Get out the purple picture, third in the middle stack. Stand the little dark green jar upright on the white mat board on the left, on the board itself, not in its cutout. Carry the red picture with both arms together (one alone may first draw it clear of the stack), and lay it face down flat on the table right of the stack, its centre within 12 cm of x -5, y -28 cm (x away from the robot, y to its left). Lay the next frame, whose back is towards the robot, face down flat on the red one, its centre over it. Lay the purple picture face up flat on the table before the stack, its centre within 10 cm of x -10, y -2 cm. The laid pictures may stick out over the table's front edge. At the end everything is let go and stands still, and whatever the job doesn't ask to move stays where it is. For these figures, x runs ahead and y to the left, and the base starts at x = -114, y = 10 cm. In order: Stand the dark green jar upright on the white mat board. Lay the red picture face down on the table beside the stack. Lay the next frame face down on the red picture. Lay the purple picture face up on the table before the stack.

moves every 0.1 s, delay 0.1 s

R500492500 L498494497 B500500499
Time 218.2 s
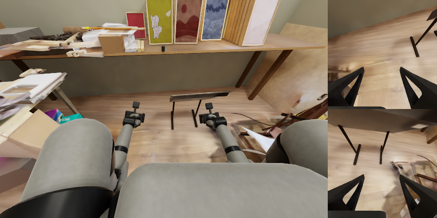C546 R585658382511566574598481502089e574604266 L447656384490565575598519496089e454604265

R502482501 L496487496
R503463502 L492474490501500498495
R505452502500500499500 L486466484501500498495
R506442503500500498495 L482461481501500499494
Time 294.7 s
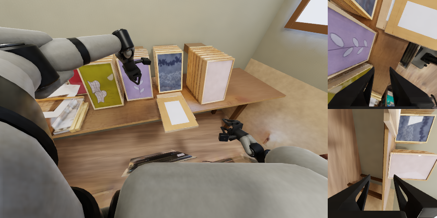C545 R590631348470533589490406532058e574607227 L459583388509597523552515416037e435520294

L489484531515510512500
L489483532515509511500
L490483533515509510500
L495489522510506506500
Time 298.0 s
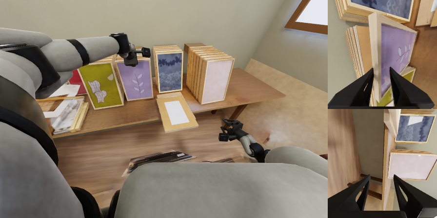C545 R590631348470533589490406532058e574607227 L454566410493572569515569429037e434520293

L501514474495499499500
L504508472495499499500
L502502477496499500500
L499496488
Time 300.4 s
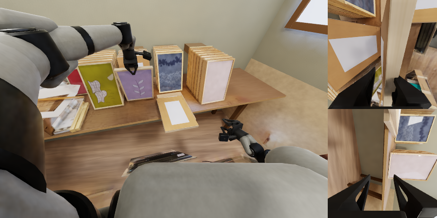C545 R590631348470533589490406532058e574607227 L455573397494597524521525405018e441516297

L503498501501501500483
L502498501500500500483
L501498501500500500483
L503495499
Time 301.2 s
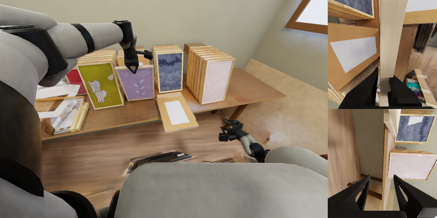C545 R590631348470533589490406532058e574607227 L457570394495597522520523405018e441514296

L497481496
L497490498
L498495499
L498496500
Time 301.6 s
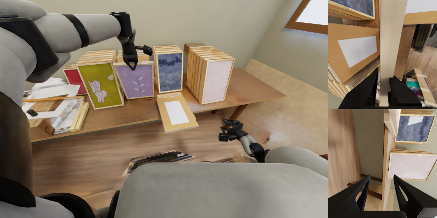C545 R590631348470533589490406532058e574607227 L456566393494597524520524405018e441512294

L498496500
L498496500
L498496500
L499497500
L500498500
hold
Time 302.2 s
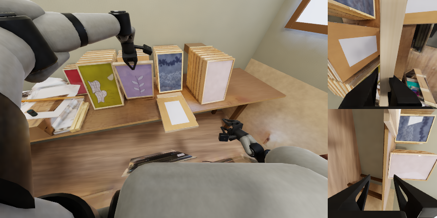C545 R590631348470533589490406532058e574607227 L456565393494597524520525405018e440511294

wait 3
L500498493499498499490
L499495487497496498490
L497490476494492496490
L496488469492488494490
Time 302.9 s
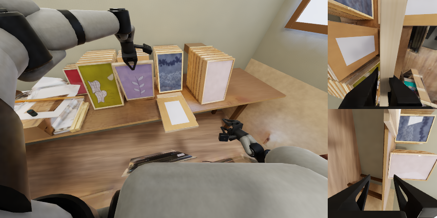C545 R590631348470533589490406532058e574607227 L456564388496598519527520406018e439509292

L495488466490486492490
L494490468490486492490
L494493470489486491490
L495494471489486490490
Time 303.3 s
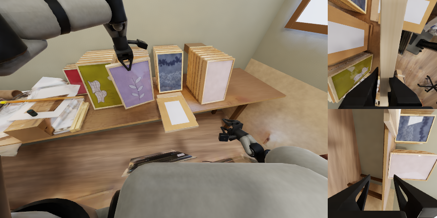C545 R590631348470533589490406532058e574607227 L454559375505600505547502412018e437505287

L496496472490487489490
L495497473490486489490
L495499474490486488490e498492489
L498501476490487487490e499492490
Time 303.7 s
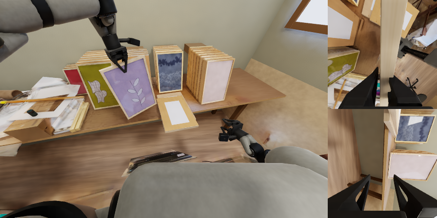C545 R590631348470533589490406532058e574607227 L454557365519598494559484421018e435503284

L497501480492487487490
L494503481492486487490
L498509481492487484490
L501514484492488483490
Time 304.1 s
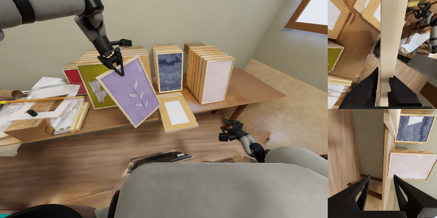C545 R590631348470533589490406532058e574607227 L453558356540591488568461438018e432502280

L501520487492489483490e489511497
L501523489492489483490e490512498
L503525492492490482490
L501528495493490483490
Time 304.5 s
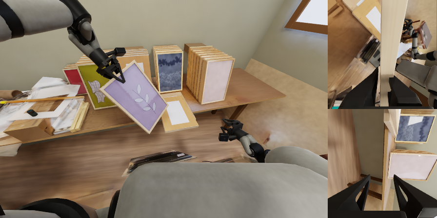C545 R590631348470533589490406532058e574607227 L454564351559580486566443451018e428505278

L503530498494490482490
L504531499495490481490
L503531500495490481490
L503530500495489481490
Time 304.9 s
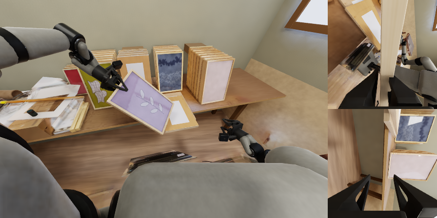C545 R590631348470533589490406532058e574607227 L456576350579561490555423467018e423514279

L504527501496489480490
L504525501497489480490
L503523501498488481490
L502521501499487482490
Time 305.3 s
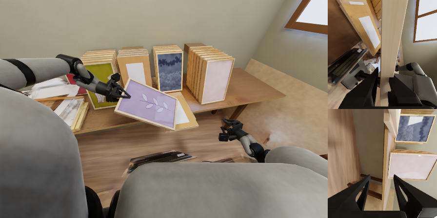C545 R590631348470533589490406532058e574607227 L458586350592539501538410478018e419523278

L502519500500487482490
L501520498500487482490
L504519496500488482490
L504517497501487482490
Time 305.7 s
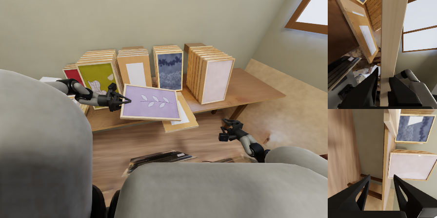C545 R590631348470533589490406532058e574607227 L457593350597518519521404483018e415529275

L503516497502486483490
L502516496503485484490
L502516496503484485490
L502514496504484485490
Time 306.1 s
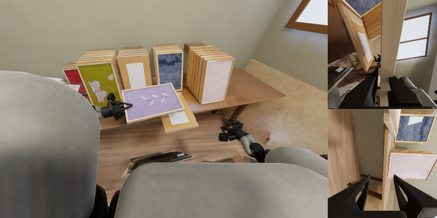C545 R590631348470533589490406532058e574607227 L458598349592497538504402482018e413535271

L502514495504483487490
L502513494504483487490
L503513494504482488490e494518486
L503513495505482489490e494520487
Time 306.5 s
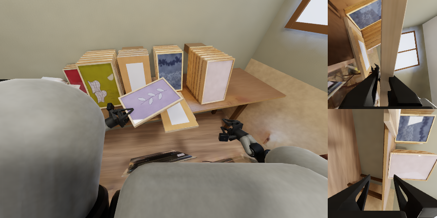C545 R590631348470533589490406532058e574607227 L459603348579481558494403476018e411539266

L503515493503481491490
L502516492502480493490
L504514492502480494490
L507513493502480495490
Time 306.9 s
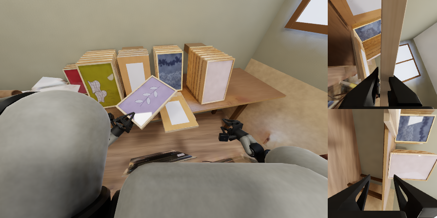C545 R590631348470533589490406532058e574607227 L460608346558472576494405470018e409547261

L507516492498480496490
L506522487495480497490
L506527483492480497490
L507528483492480497490
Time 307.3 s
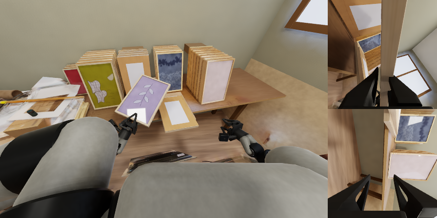C545 R590631348470533589490406532058e574607227 L462612345534474590500404472018e408560252

L508521488493480497490
L511514493494481497490
L513510495494482496490
L512512495493482496490e525546479
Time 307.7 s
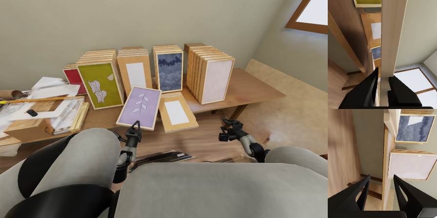C545 R590631348470533589490406532058e574607227 L463621342508486599504401485018e413573245

L512516496492483496490e530549478
L511518496492482495490
L508521497493487496490
L505517500497492498490
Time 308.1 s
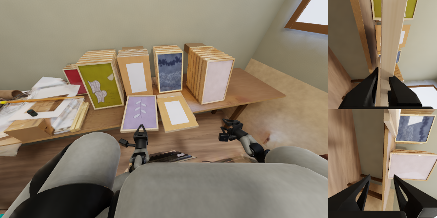C545 R590631348470533589490406532058e574607227 L467630340486500599501400500018e423588240

L502511502500494499490e523523487
L502505502500496500490e520520484
L503505499
L503508498
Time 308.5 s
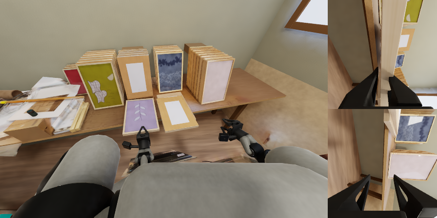C545 R590631348470533589490406532058e574607227 L468634341482503598500400503018e429594237

L500507499
L500507499e511510490
L500507498e512510488
L501508497
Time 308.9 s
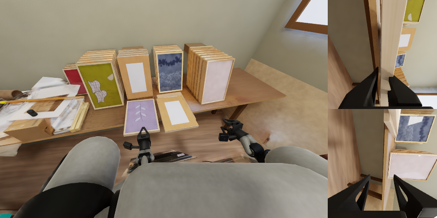C545 R590631348470533589490406532058e574607227 L467636341482501598501400501018e431596235

L502510496
L501507497
L501505497
L501505497
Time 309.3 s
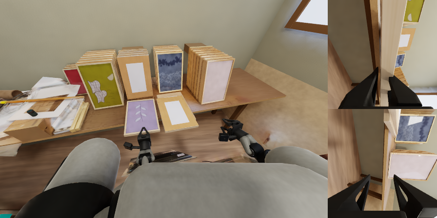C545 R590631348470533589490406532058e574607227 L468636342482500598500400500018e433597234

L501505496
L501505496
L501505496
L501503498
L500503498
L500503498
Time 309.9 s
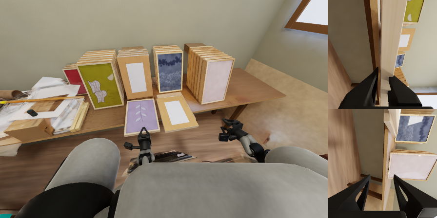C545 R590631348470533589490406532058e574607227 L468636342481500598500400500018e433597234

L500503498
L500503499
L500503499
L500502499
L500502499
L500502499
L500502499
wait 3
L500501499500499499540
L500501499500499500540
L500501500500500500536
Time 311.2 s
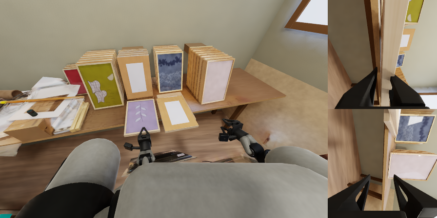C545 R590631348470533589490406532058e574607227 L468637341481500598500400500033e434597234

L500498503501500500516
L500497502
hold
hold
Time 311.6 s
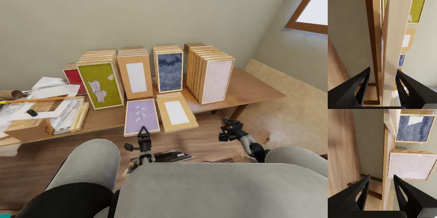C545 R590631348470533589490406532058e574607227 L468637341481500598500400500059e433597233

hold
L500500495
L500501490500501500500
L500503476500505500500
L500504467499507500500
L500506474499505500500e492491478
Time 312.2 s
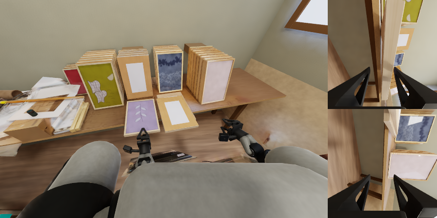C545 R590631348470533589490406532058e574607227 L468637334485500599500400500059e431595229

L500500480499504500500e493491481
L501493482500504500500
L501493482500505500500
L500496484500505501500
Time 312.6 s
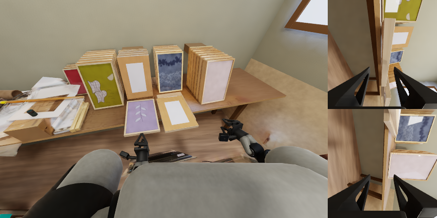C545 R590631348470533589490406532058e574607227 L468636327490500600500400500059e427590223

L500496488500504500500
L500493488
L498488487
L498491491
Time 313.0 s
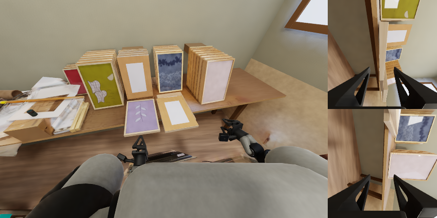C545 R590631348470533589490406532058e574607227 L468633323494500600500400500059e423587222

L498498496e493493504
L499501499e495497505
hold
L498499501
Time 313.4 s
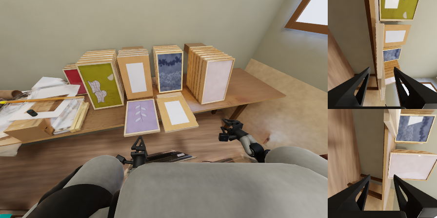C545 R590631348470533589490406532058e574607227 L467632321494500600499400500059e421584222

hold
hold
hold
hold
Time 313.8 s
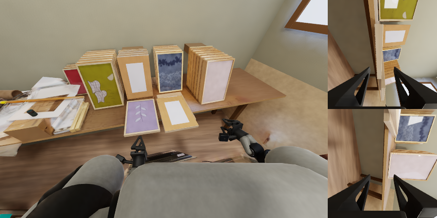C545 R590631348470533589490406532058e574607227 L467632321494500600500400500059e421584222

hold
hold
hold
hold
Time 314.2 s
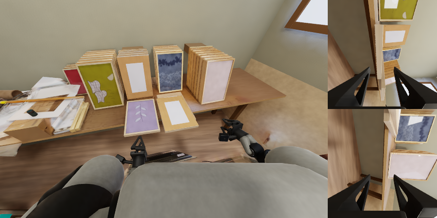C545 R590631348470533589490406532058e574607227 L467632321494500600500400500059e421584223

hold
hold
hold
hold
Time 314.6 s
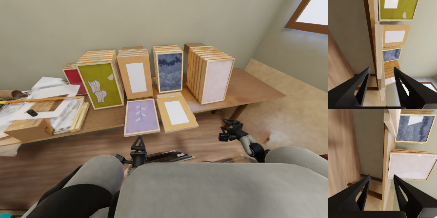C545 R590631348470533589490406532058e574607227 L467632321494500600500400500059e421584223

hold
hold
hold
hold
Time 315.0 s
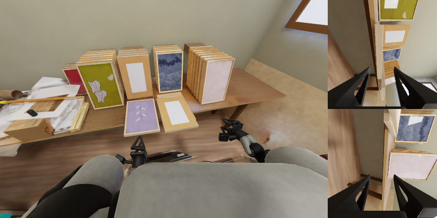C545 R590631348470533589490406532058e574607227 L467632321494500600500400500059e421584223

done
